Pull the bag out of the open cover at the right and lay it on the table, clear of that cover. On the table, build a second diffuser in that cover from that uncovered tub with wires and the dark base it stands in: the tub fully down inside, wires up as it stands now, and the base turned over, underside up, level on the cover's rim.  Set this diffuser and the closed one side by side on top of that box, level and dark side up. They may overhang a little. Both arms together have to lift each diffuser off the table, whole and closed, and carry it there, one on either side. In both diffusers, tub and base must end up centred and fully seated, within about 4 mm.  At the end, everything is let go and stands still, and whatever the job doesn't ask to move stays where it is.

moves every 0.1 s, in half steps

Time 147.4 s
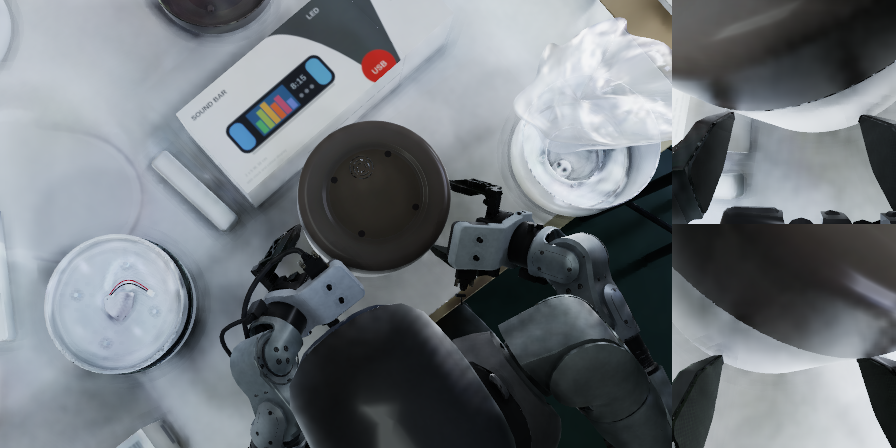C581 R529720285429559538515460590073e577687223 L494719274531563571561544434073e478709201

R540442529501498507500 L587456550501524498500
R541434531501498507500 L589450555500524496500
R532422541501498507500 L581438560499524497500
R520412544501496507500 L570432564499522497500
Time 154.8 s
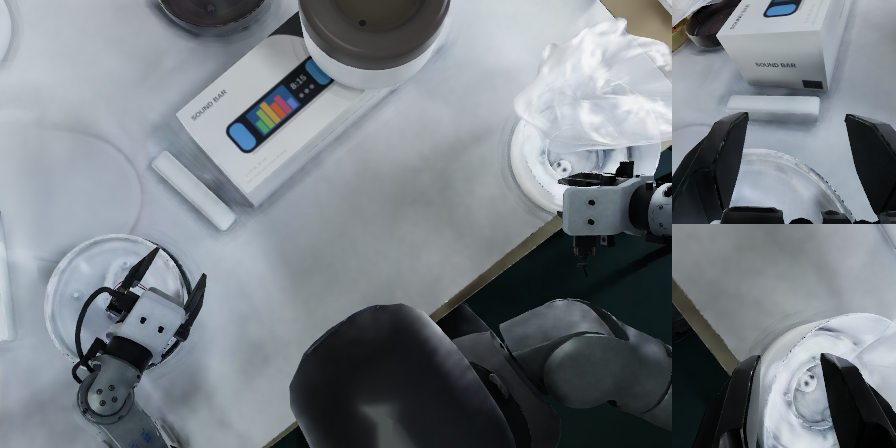C581 R566717289449582524501472596031e592668232 L453716270536543583582527450056e464701193

R571514475461508498500 L442500459468488488500
R558512482470510498500 L451500467475490491500
R557510484468512499500 L451506463472488490500
R561510481462512501500 L446508458467486490500
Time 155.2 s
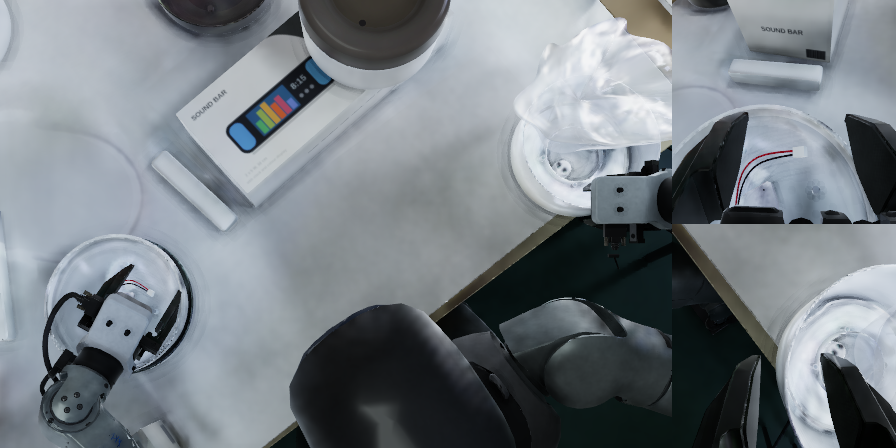C581 R575719287450586510502490599031e594666237 L445716265533555577586517451056e459697193

R550508485470510500500 L452504465473488492500
R532506483482510501500e504476515 L458508466475488493500
R515504485493506501500e505472504 L458510466476488494500
R511502490496506500500 L453508464473488497500
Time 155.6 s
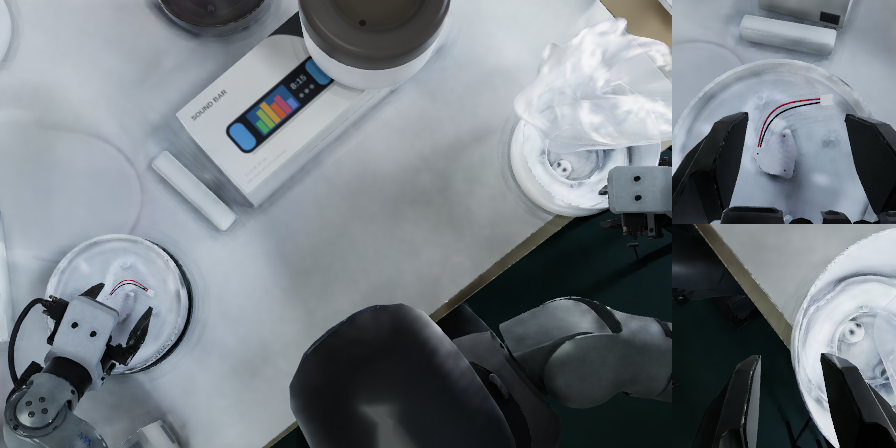C581 R579719286450587502503500600031e594663242 L437716260530565570589508455056e454692193

R510502491497506501500 L470508474482490496500e482470492
R510500491496506498500 L476510476484492497500e484472491
R510500493 L479508479486492496500
R508500497 L478508481486492496500
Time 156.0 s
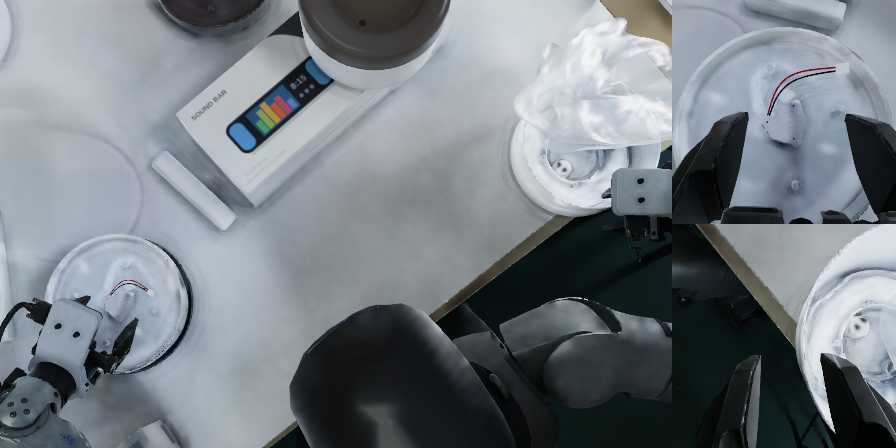C581 R580720285450587502505501600031e595662242 L433717257528571564590503457056e451688193

Re502482505 L480506482488492497500
Re501480507 L481504483490494498500
L480504482490494498500
L480504482489494500500
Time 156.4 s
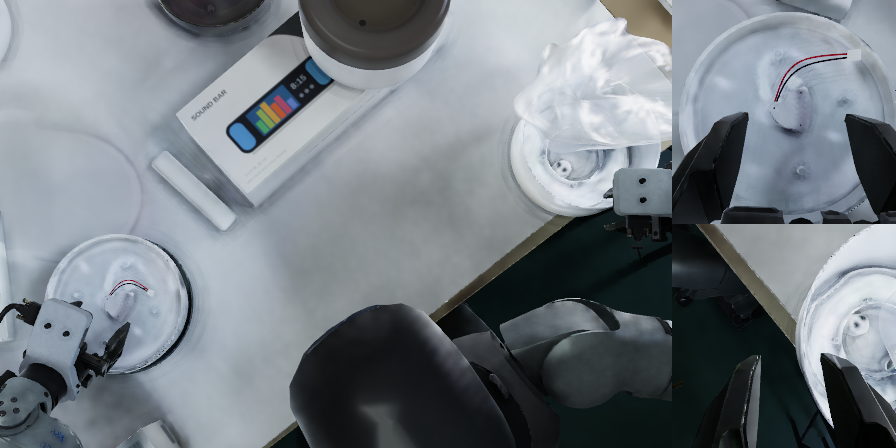C581 R580719285450587502506501600031e595660242 L431718255528574561591500459056e450687193

L480504480489494500500e490476493
L485504485491494500500e491476491
L490502489496496498500
L497500497
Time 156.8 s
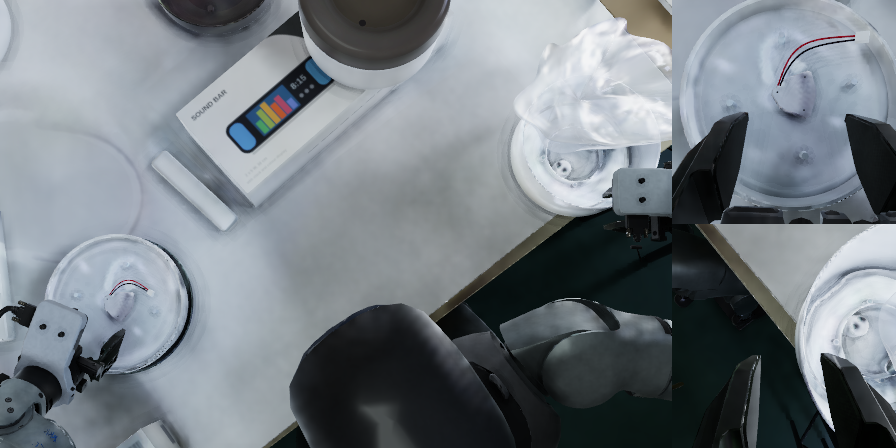C581 R580719285450587502506501600031e595660243 L430719254527577558592499460056e449684193

L494498495
L494496495
L492498494
L494498495
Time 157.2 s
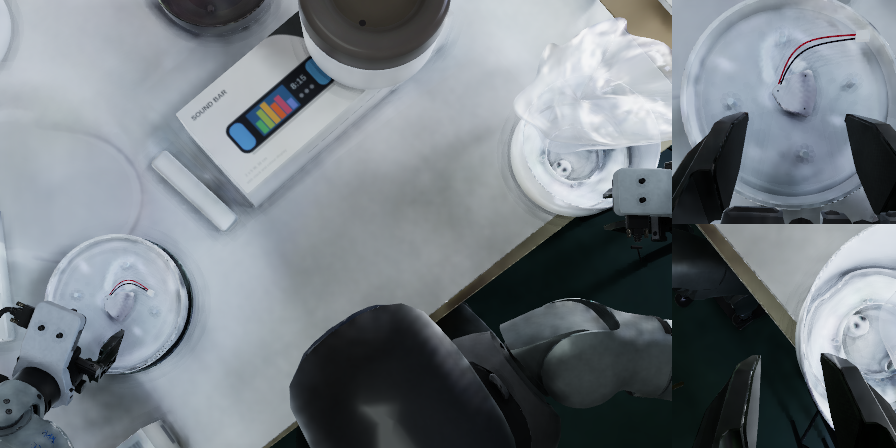C581 R580719285450587502506501600031e595660243 L429718253527577558592498460056e449684193

L495498498
hold
hold
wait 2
R490522509
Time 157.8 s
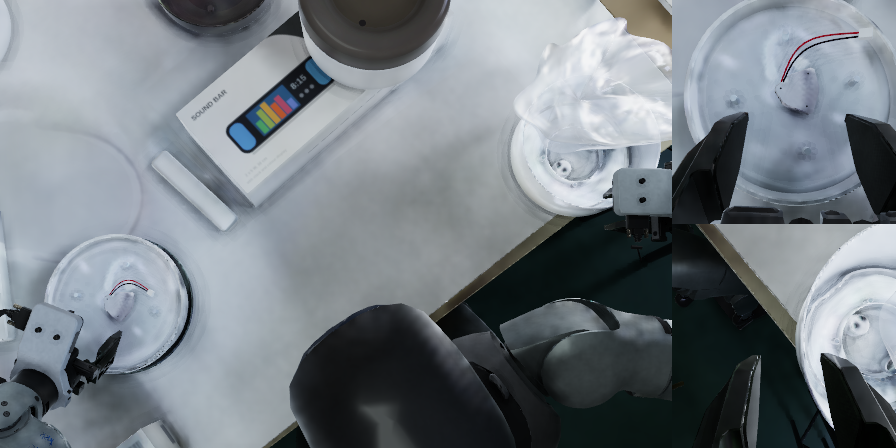C581 R580720285450587502506501600031e595661243 L429718253526577558592498461056e449684193

R481540518
R485538515
R490538502
R487536499
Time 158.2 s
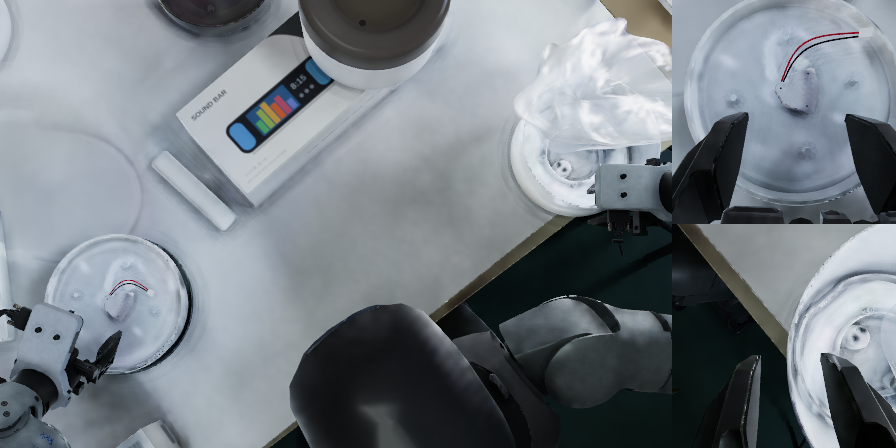C581 R577726288449586503506501600031e594664245 L429718253526577558592498461056e449684193

R483536499
R490524498
R495512498500500500469
R498504499500500500469
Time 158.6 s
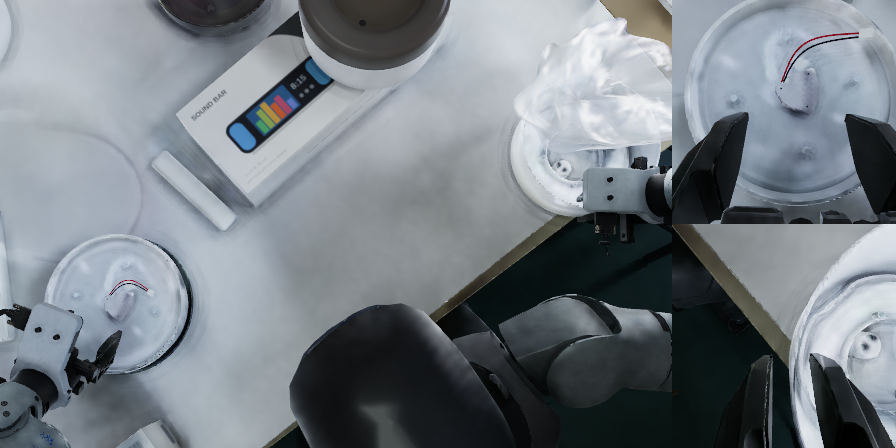C581 R575729288450586503507501600011e594666246 L429718253526577559592498461056e449684193

R498502499500498500482
hold
hold
hold
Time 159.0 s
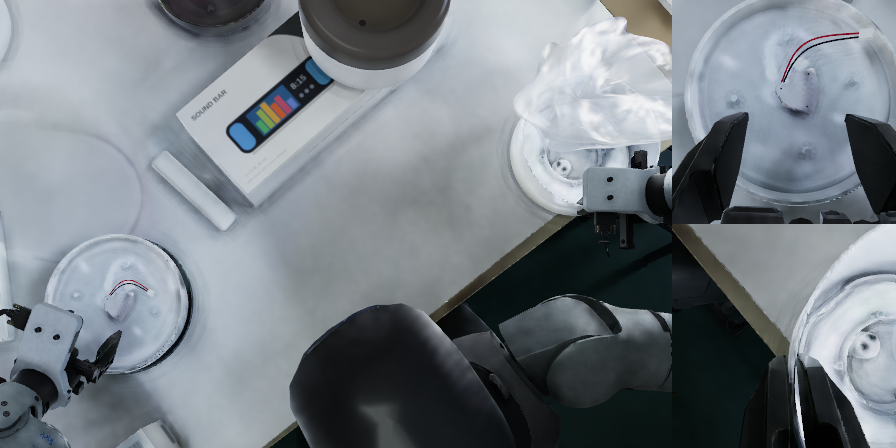C581 R575729288450586503507500600004e594666246 L429718253526577559592498461056e449684193

R498480499
R498458499
R499460502
R496474509
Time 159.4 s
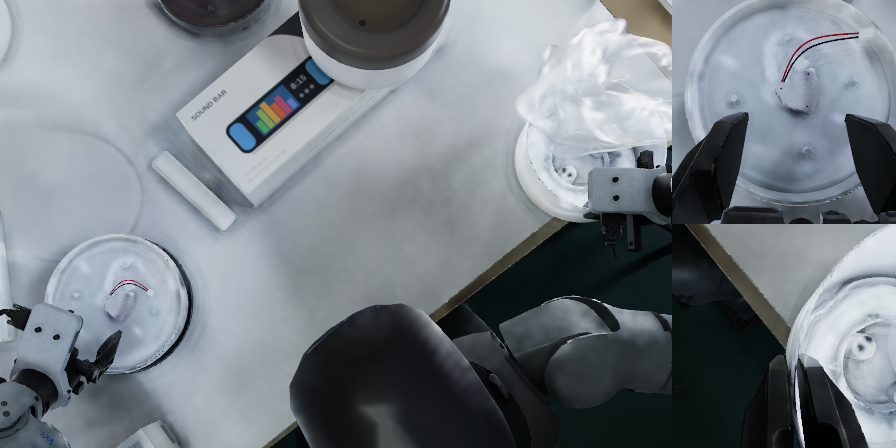C581 R576725286451587500505503600004e595663245 L429718253526577559592498461056e449684193

R494488513505502502498
R497494507
R498494505
R499494506
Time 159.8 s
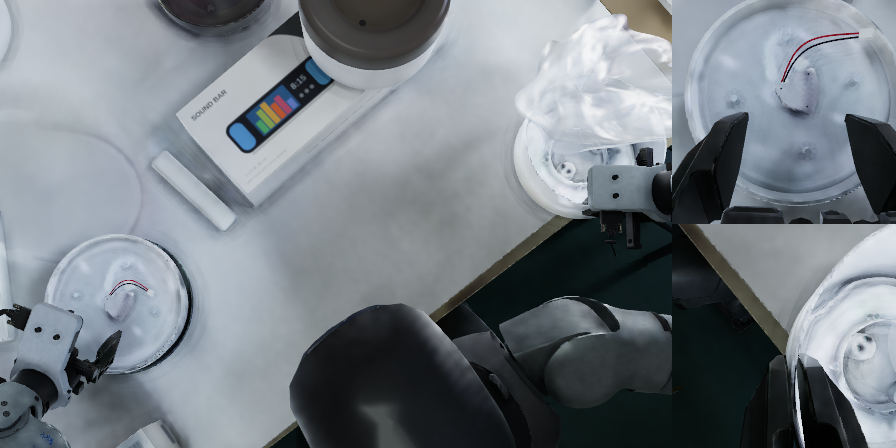C581 R575724287451587501506502600004e595663245 L429718253526577559592498461056e449684193

R498496505
R498498504
hold
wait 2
R487500485500486500498
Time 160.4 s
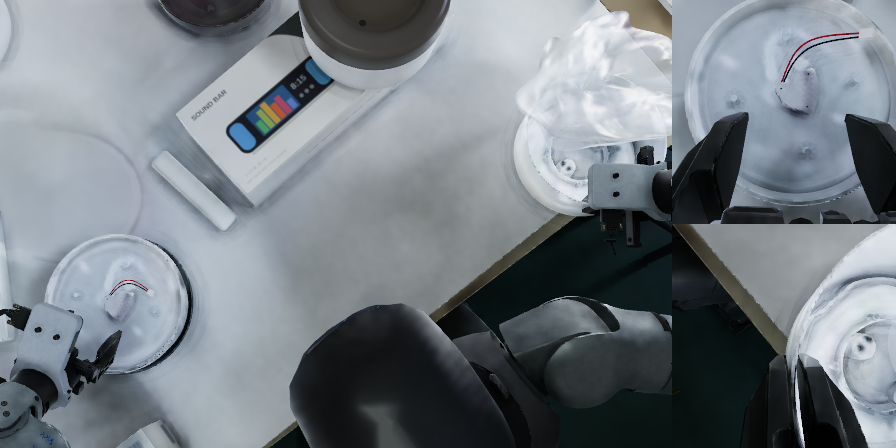C581 R575724287450587502506501600004e595662245 L429718253526577559592498461056e449684193

R474500471500470500498
R465500460500456500498
R464502458500454500498
R464504458498454499498
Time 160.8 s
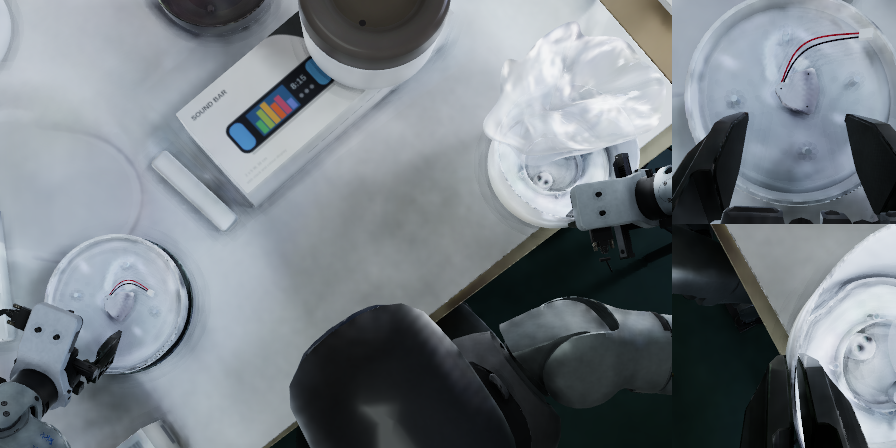C581 R569723282450586492484500599004e595662245 L429718253526577559592498461056e449684193

R464504458499454497498
R463504460499452497498
R462504463498454499498
R462504468498454499498
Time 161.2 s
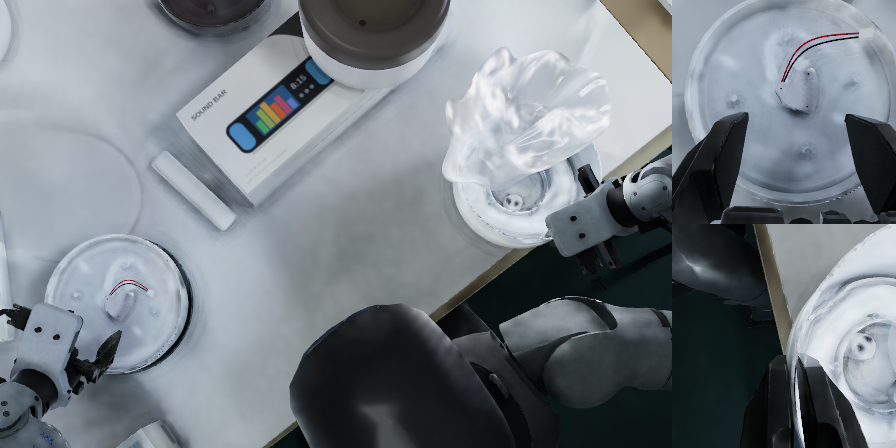C581 R563723277454587479459500591004e595661248 L429718253526577559592498461056e449684193

R461504469498454499498
R460504471498454499498
R459504473498454499498
R459504475498454499498
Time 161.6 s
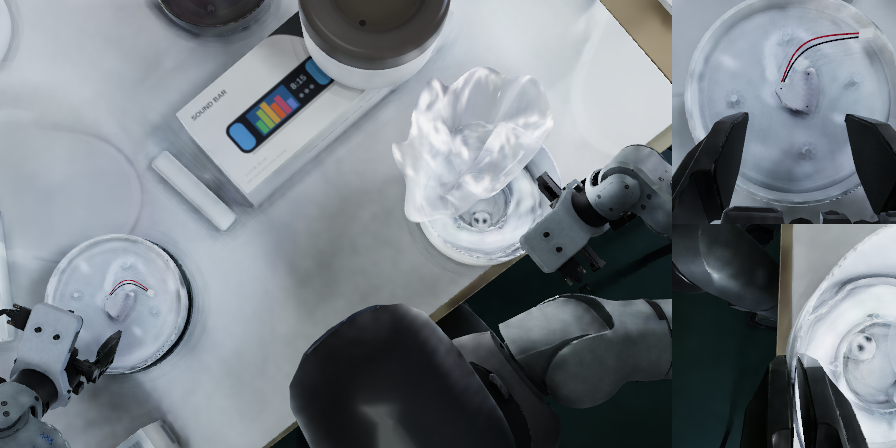C581 R556723274461587468436500577004e594661253 L429718253526577559592498461056e449684193

R460504478498454499498
R459504479498456499498
R461504480497458497498
R474504484497472497498
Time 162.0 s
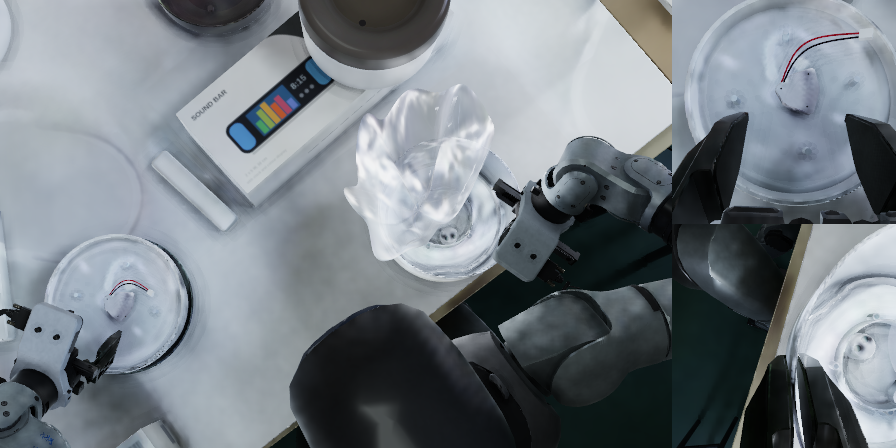C581 R548723272470587460419499558004e592663261 L429718253526577559592498461056e449684193

R482512486495478496498
R488518488496482498498
R486520492498482499498
R495518491497488497498
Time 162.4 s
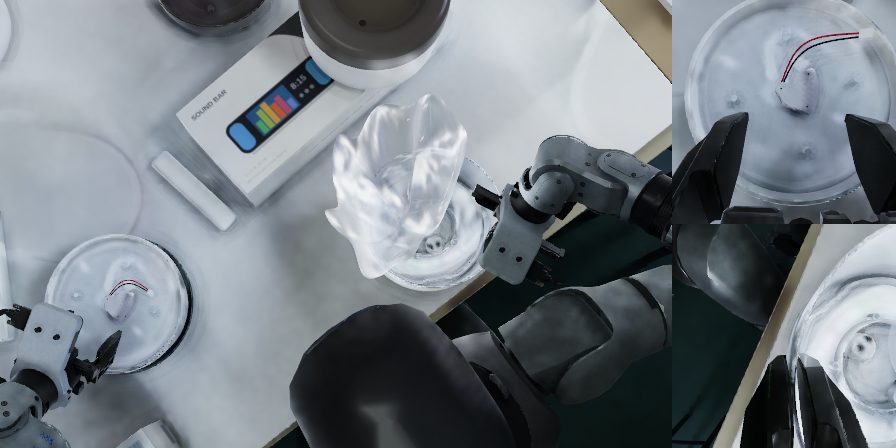C581 R545725271474586457413499550004e590665265 L429718253526577559592498461056e449684193

R499518493497492497498
R502518495
R502520495
R502520496
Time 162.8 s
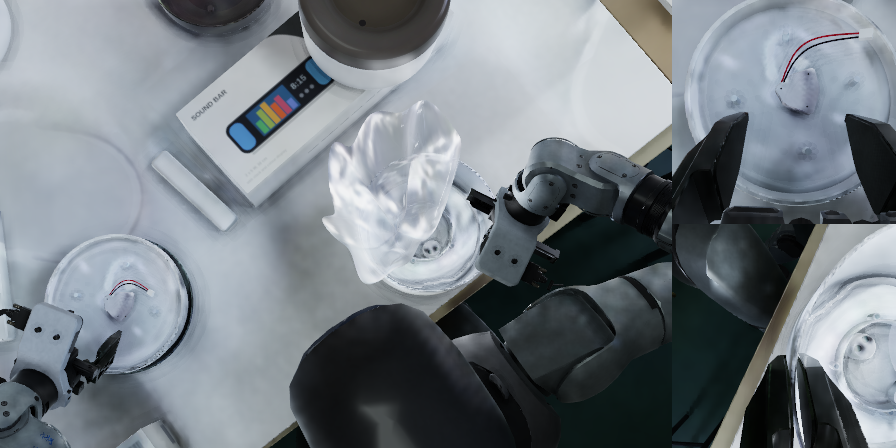C581 R544728271475586456413500549004e589667266 L429718253526577559592498461056e449684193

R502518496
R506514496499498497526
R507508494500498496525
R503504497501498498519
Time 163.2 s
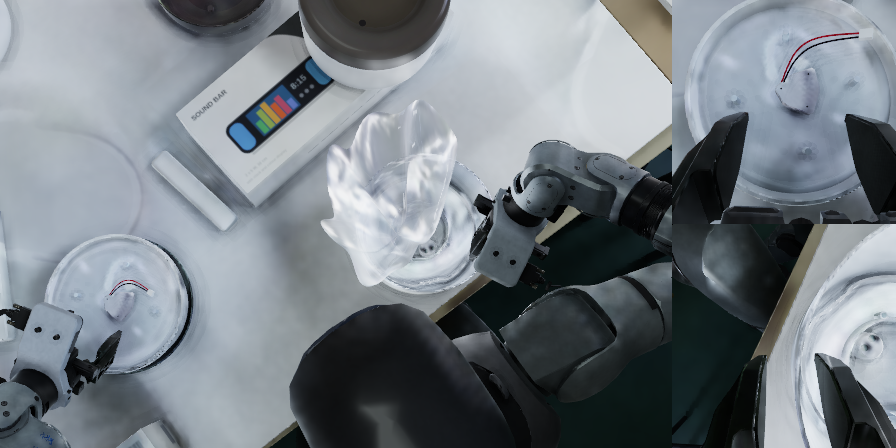C581 R544729270475586456413500549026e589668266 L429718253526577559592498461056e449684193

R502502496
R503502499
hold
hold
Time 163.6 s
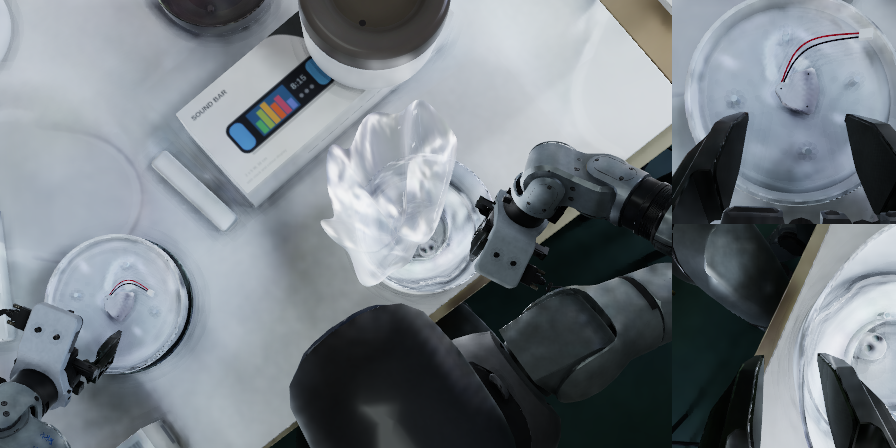C581 R545730270476587456412500548028e589668266 L429718253526577559592498461056e449684193

hold
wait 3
R508470517
R515440531
R499426537496514509510
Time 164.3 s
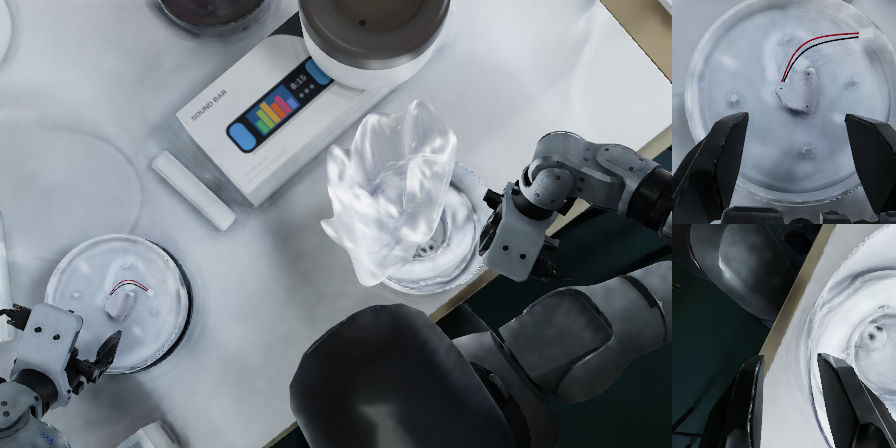C581 R547724272478587455412502548030e589664267 L429718253526577559592498461056e449684193

R476430533495528520510
R463440529493536525517e508476488
R461444529495538526512e506480487
R461446529492538527521
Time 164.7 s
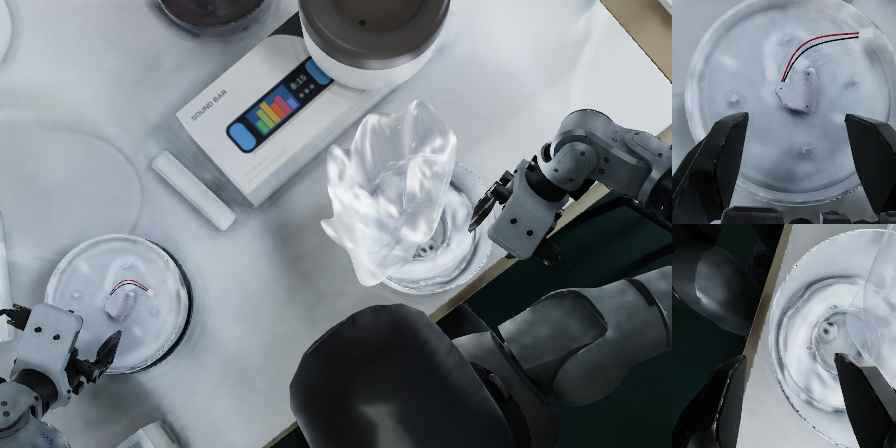C581 R543715276460581457423495563050e590659265 L429718253526577559592498461056e449684193

R461446529492540527515
R460446530492538527522
R460446530490538526515
R456446531490540526508
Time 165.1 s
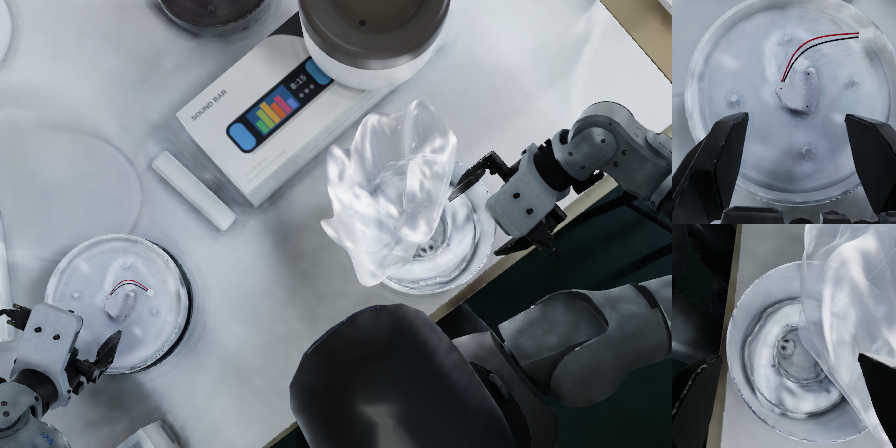C581 R537707280440571464439489579075e592659262 L429718253526577559592498461056e449684193

R451446531490540526500
R466462522494528517500
R483478514496514509500
R494492508498506504500
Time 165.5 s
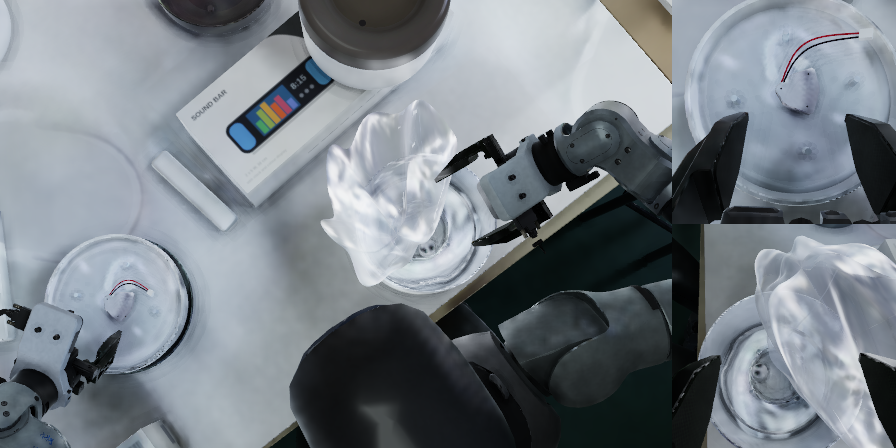C581 R532702282430564470451487586075e592659261 L429718253526577559592498461056e449684193

R498496505
R499496506
R499496506
R499496506
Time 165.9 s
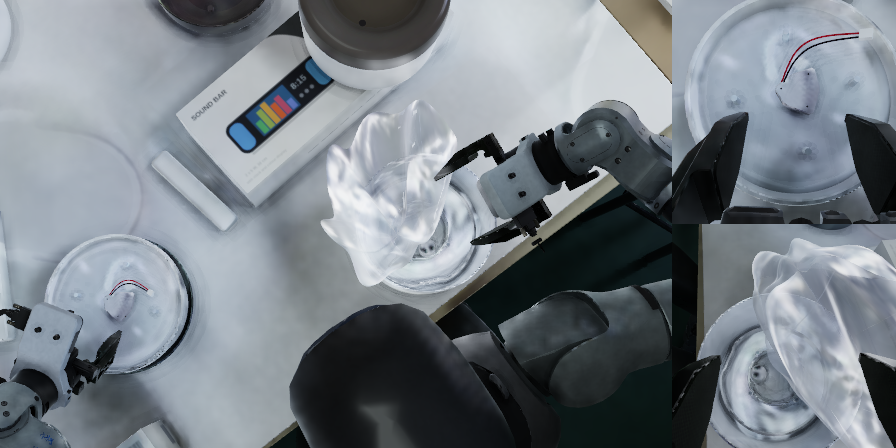C581 R531701283429564470452487587075e592659261 L429718253526577559592498461056e449684193

R500498504
hold
hold
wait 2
R482514496497500507500 L506516511
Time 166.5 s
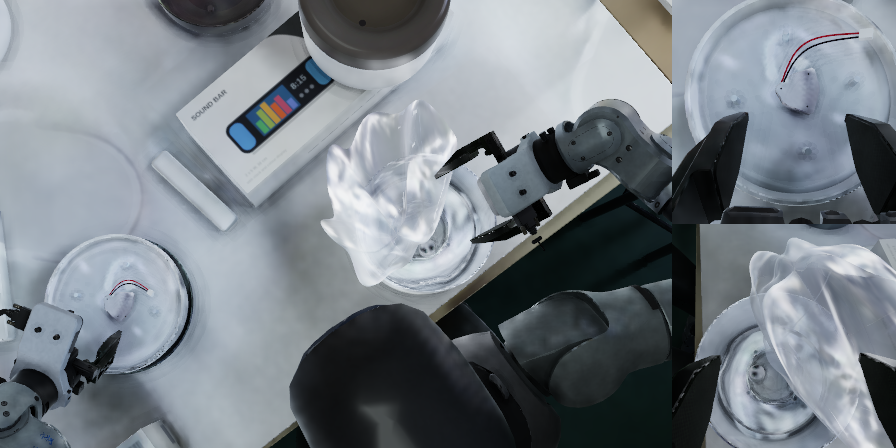C581 R531701283428563471453487587075e592660261 L429718253526577559592498461056e449684193

R466528493493502515500 L511534525
R458538486492500514500 L513544530
R461542478493500506500 L512544527
R465542476 L512540523
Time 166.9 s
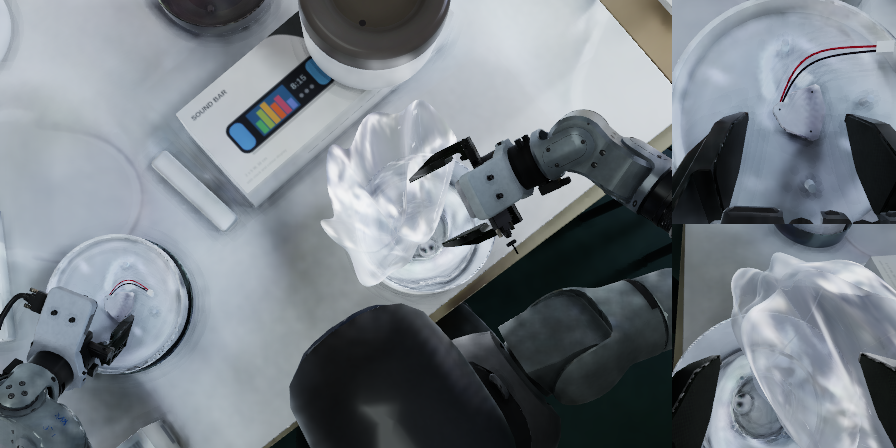C581 R523706283423556470455485588075e590663265 L431724258527576559592498461056e449687196

R464540473 L512538523
R479528479497498497460 L507526514497500501460
R491518485497498497460 L504514506499500502460
R500508491499498497460 L502506501499500502472
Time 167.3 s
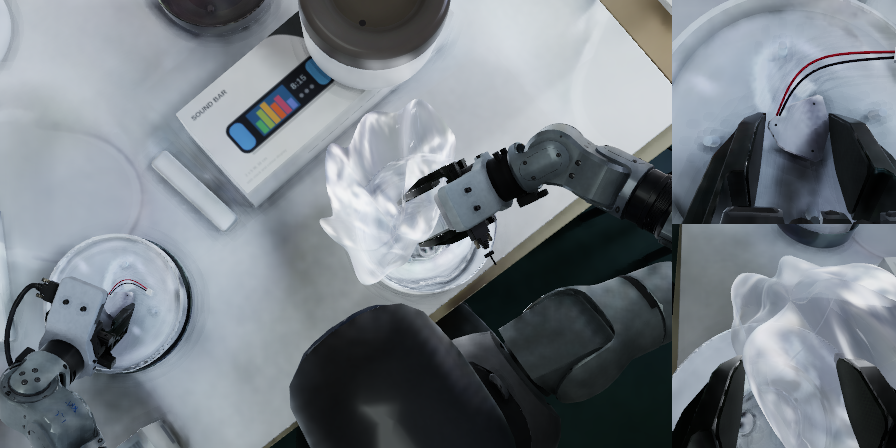C581 R520709280423556470455486588046e589665267 L432728260527576559592498461036e450689198

R501506494499498497464 L502504501500500500480
R500504496499498497466 L502504501500500500480
R502504496501498498466 L502504501500500500480
R502504496501498498467 L502504501
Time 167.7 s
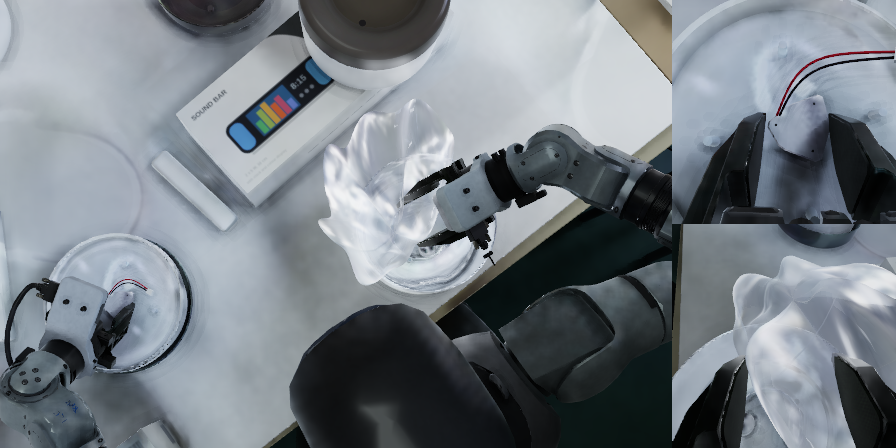C581 R519709280423556469455487588044e589665267 L432728261527576559592498461036e450689198

R502482496 L502494501
R502462496 L502484501
R500434500 L502472501
R492412503 L502460501
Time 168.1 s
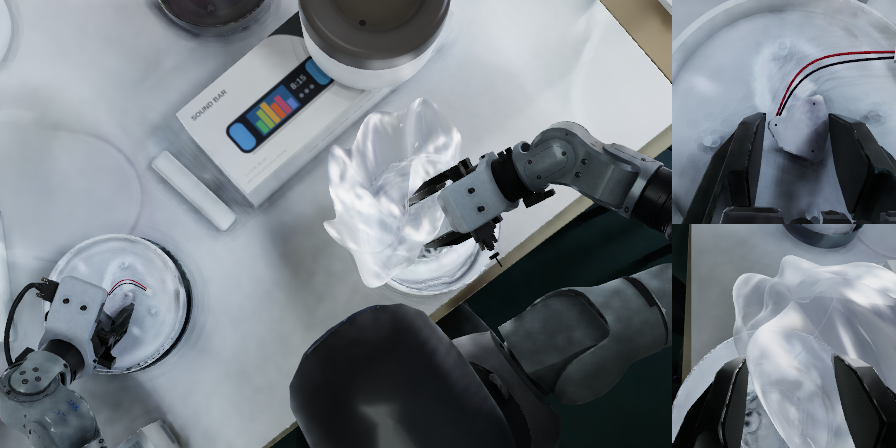C581 R521704279425559469454489588044e590661266 L432727260525578558592498462036e450688198

R491418505501500507490 L499460502
R490406507503500508490 L500442504
R493396506 L502426505
R494420504 L502428505
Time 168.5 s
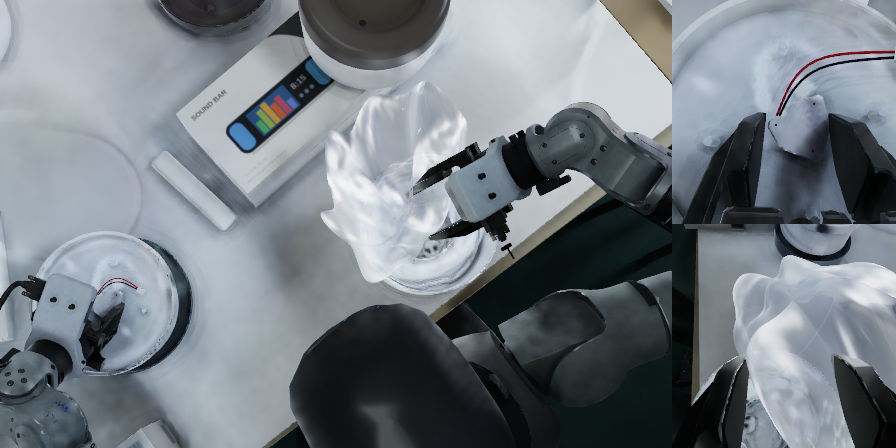C581 R520690280425558469454488588044e591657264 L431718260524578558593499462036e448685198

R494456504 L505446504
R497484503 L505462502
R499492502 L503466503
R499492502 L503468503
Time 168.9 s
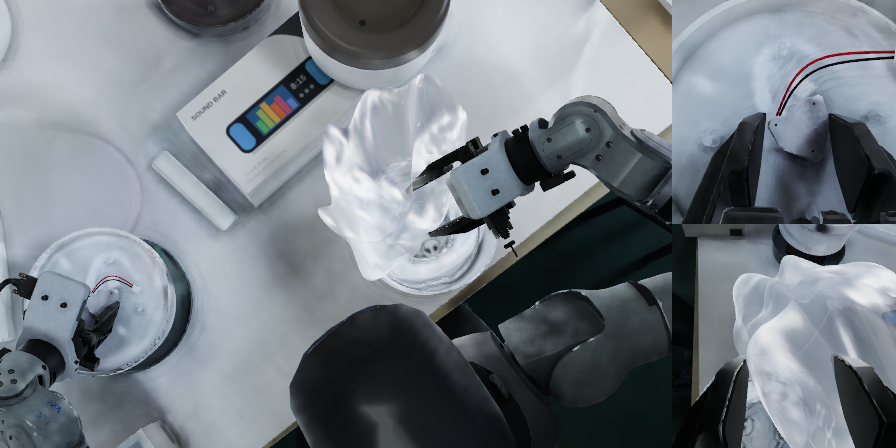C581 R520687280424557469454487588043e591656264 L432713260525578558593499462036e447682198

R499494502 L503470503
R499496502 L503470503
L503470503e493476497
L501476503e493480497
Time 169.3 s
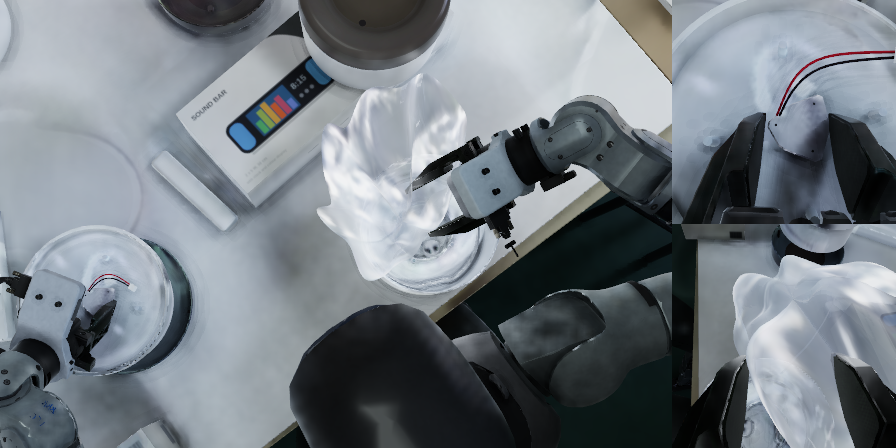C581 R520686280424557469454487588043e591656263 L431710260525578558593499462036e446681198

L504486502
L506490505
L505490504
L503490503
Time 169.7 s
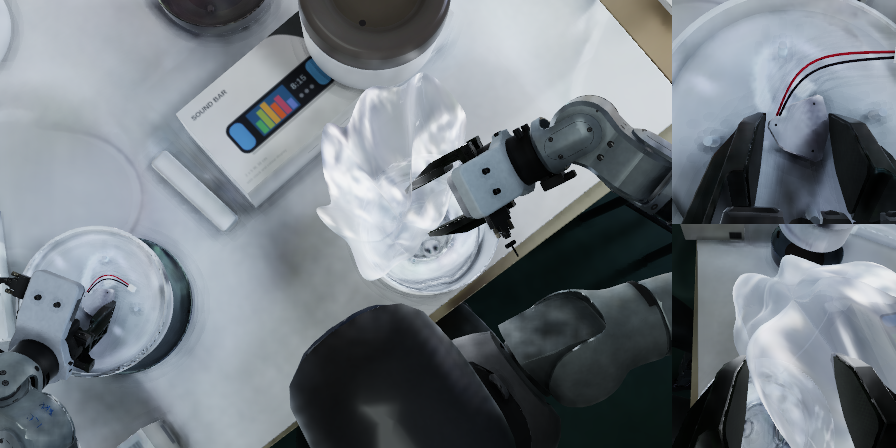C581 R520686280424557469454487588043e591656263 L432710260525578558592498462036e446679197

L503490503
L503490503
L499492502
L499494502
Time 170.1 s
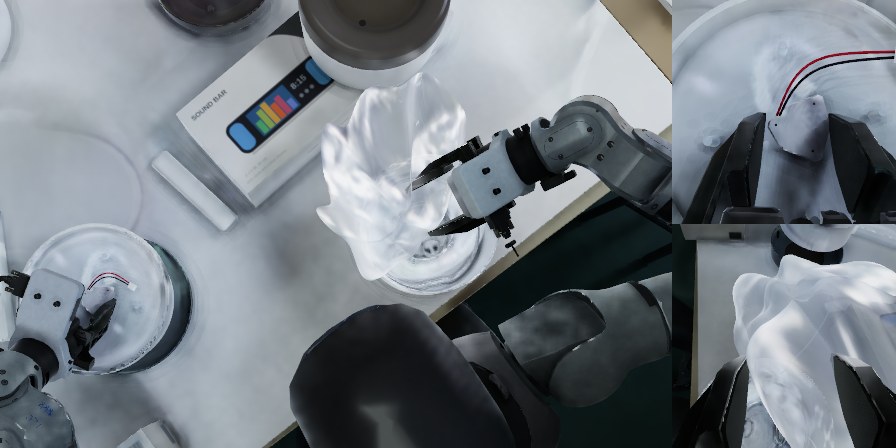C581 R520686280424557469455487588043e591656263 L432709261526577559592499461036e445679197

hold
hold
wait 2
R515494511499512497490 L529492504500508500490
R531488523500522496490 L556482507500518500490
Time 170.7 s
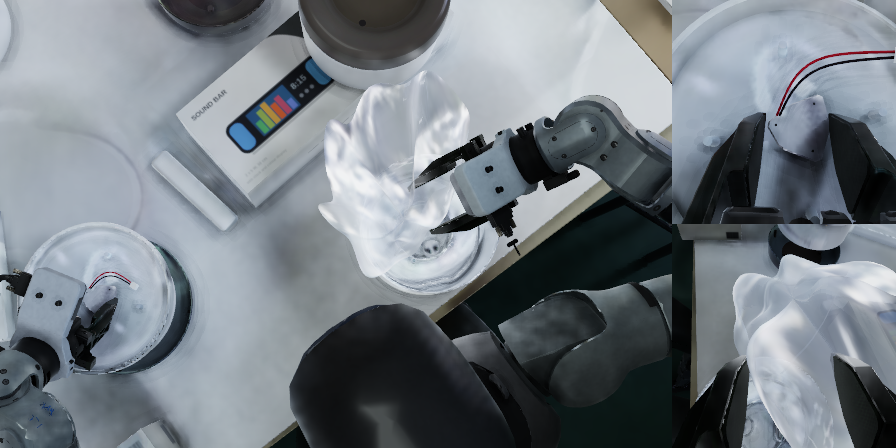C581 R521686281423557472458487590043e591656262 L434707261527577558591499459036e445679198

R541484527501528494490 L573478508500524500490
R543486530503528493490 L578478511498524499490
R546488534501530492490 L583480511498526499490
R545492536501528494490 L581484510498526499490
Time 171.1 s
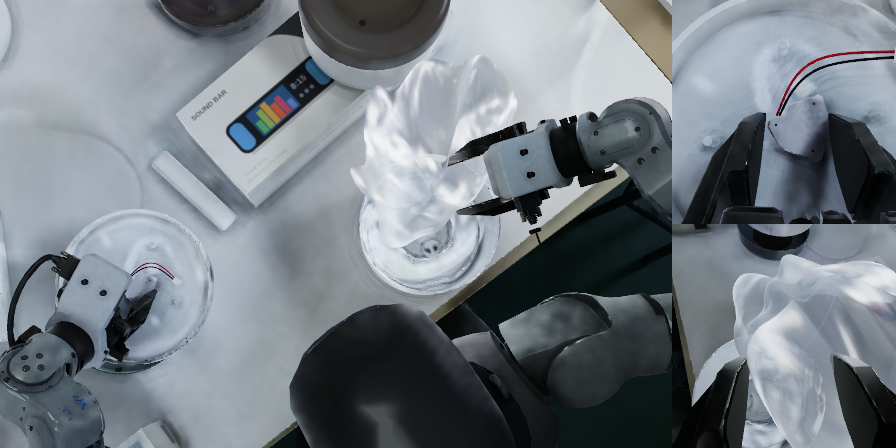C581 R529683286421559486474488596043e594658255 L447702264535576555584500446036e445678199

R549498542501530494490 L583490511496528498490
R554504546502530496490 L585490512496528498490
R556506547501530494490 L582492513496528498490
R559514550500530496490 L581496510495528498490
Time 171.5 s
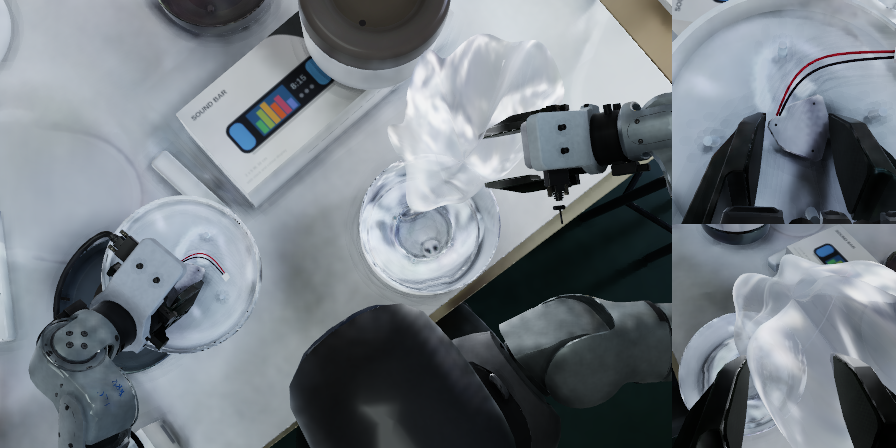C581 R537683293420560500492489599043e594659251 L460698267543576548574501433036e444678205

R560520553500532496490 L582496513495530498490
R561526556499532497490 L579496514494530499490
R558530557497530497490 L576500512494528499490
R557536558496528498490 L573504513494526499490
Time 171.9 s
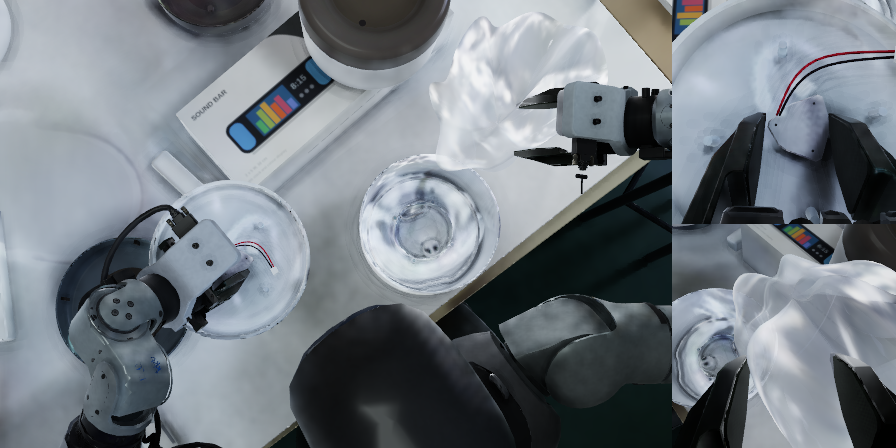C581 R547687303422560514510490599043e594660251 L474696270551576539561500421036e444677214

R559540559495528498490 L573504513496528498490
R542532543497520497490 L554504511496520500490
R540536544493520497490 L553506513497520501490
R540540548493522497490 L560506518497520501490e513490550
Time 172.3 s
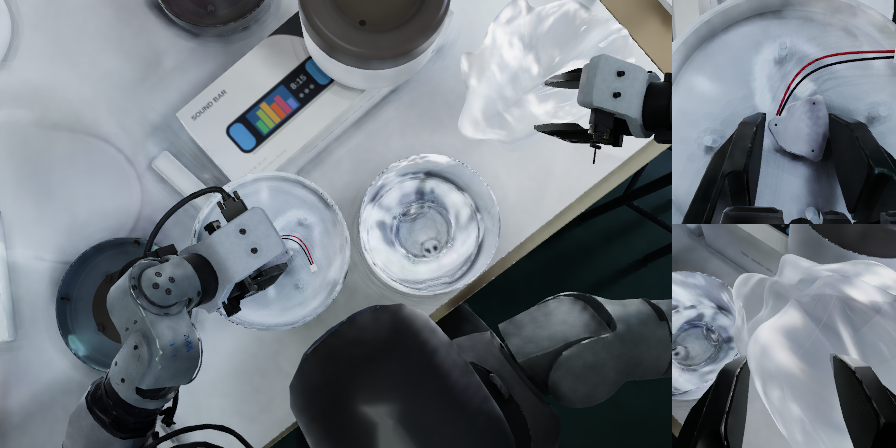C581 R555693311424561523523493597042e594662254 L485695272557576531548500413036e445677223

R546548558490528498490 L572504521498524499490e520490559
R537538539493520497490 L552506512496516500490
R531538538488520497490 L555510514496516500490
R528540541486522496490 L562510519497518501490
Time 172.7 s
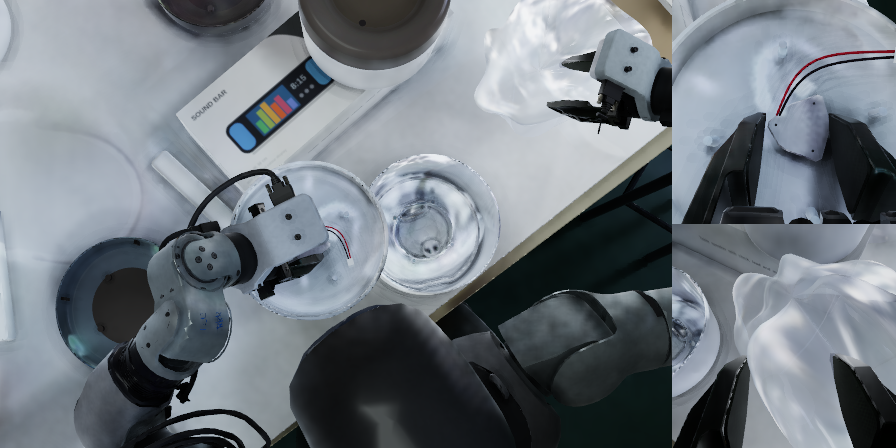C581 R561699319427562530536498593042e592664259 L495695274560576524538499407036e449675231

R530542546485524495490 L573508524497522501490
R529540539480526495490 L573510524497518501490
R523536537478526495490 L574510525499514502490
R517532532478526495490 L572510526501512503490
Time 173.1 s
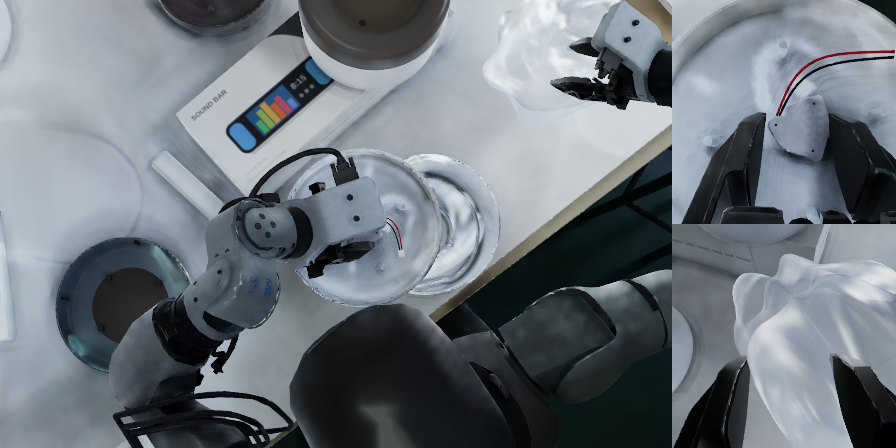C581 R564705327433566534550507586042e590665265 L509696277564575514525497403036e457675241

R512526527478526495490 L571512523500508504490
R509520524476526494490 L573512524500504504490
R505516522478524495490 L573512522501504503490
R503512519475526493490 L569524522
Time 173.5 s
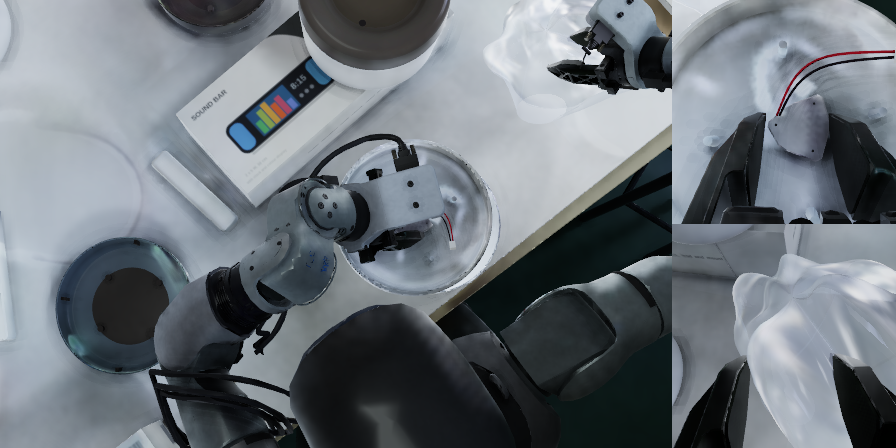C581 R565708331439571535562516577042e587665270 L522697280564576511521497402036e466676248

R499510517471530491490 L567536521
R500506511477522492490 L546530514e536504514
R499504506475524491490 L522538510e513510501
R497500507474526489490 L507550503
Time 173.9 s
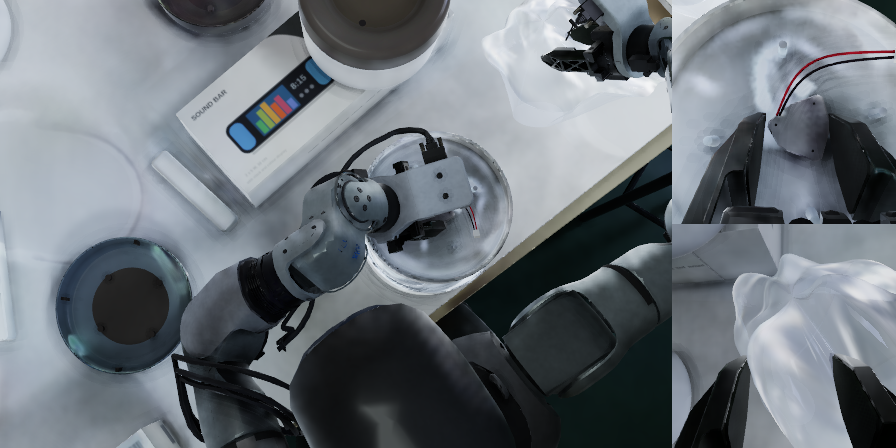C581 R564709334446577534573523564042e584664275 L528703283563577513523498403036e471677250

R492508507474528489490 L512560497
R497532501474526489490 L509562500
R506550496482516492490 L506540501503504503490
R508556497491508491490 L505520502505502504490
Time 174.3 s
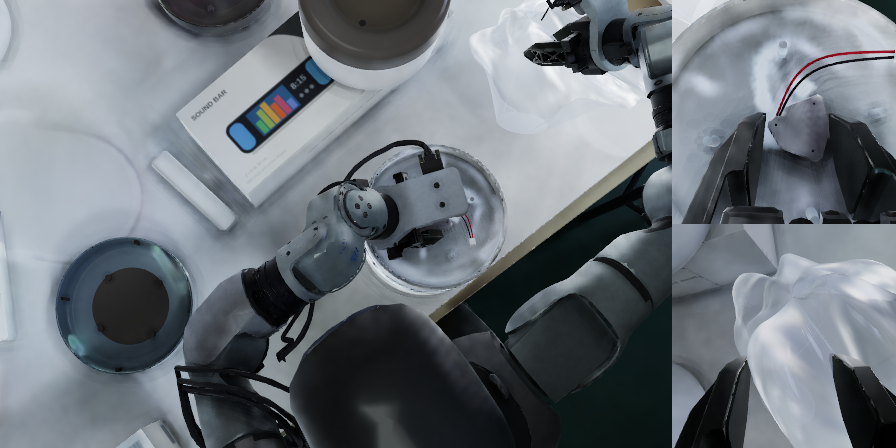C581 R561714334452582530581529551042e580665280 L529712282563577511522496403036e471682248

R514538498497502492532 L508504501
R507512503503498493532 L508500501
R510502502501500494526 L507500499
R503496503502498495507 L507500499
